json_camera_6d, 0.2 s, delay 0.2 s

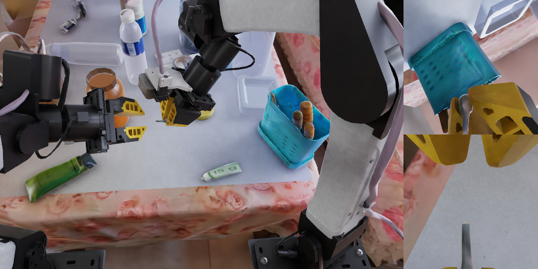R -64 -31 562, -57 69 44, -50 -72 48, 10. L -117 -24 523, 71 -5 70, -10 -99 3, 20. Camera 608, 6 -57 -82
{"right": {"position": [-0.064, -0.031, 0.562], "rotation": [-0.649, -0.059, -0.758, -0.500, -0.718, 0.484], "gripper": 0.010}, "left": {"position": [-0.117, -0.024, 0.523], "rotation": [-0.698, 0.097, 0.710, -0.104, -0.994, 0.034], "gripper": 0.020}}

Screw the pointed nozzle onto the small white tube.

{"right": {"position": [-0.064, -0.031, 0.562], "rotation": [-0.650, -0.059, -0.758, -0.500, -0.717, 0.485], "gripper": 0.003}, "left": {"position": [-0.097, -0.025, 0.539], "rotation": [-0.690, 0.093, 0.718, -0.086, -0.995, 0.046], "gripper": 0.018}}
